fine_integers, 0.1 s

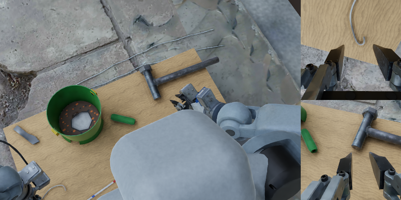R 363 -211 287, 66 24 -71, 35 -94 0, 26. L 266 336 221, 0 -3 -100, -95 -31 0, 42. Camera -29 67 1481, 33 -16 -93, -43 -90 0
36269,-21096,28735,-27421,-4917,-11362,2591,26618,33561,22092,25269,-18317,323,4169

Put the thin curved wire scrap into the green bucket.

36250,-21091,28725,-27429,-4924,-11361,2498,26356,33306,19160,25666,-17641,404,4376
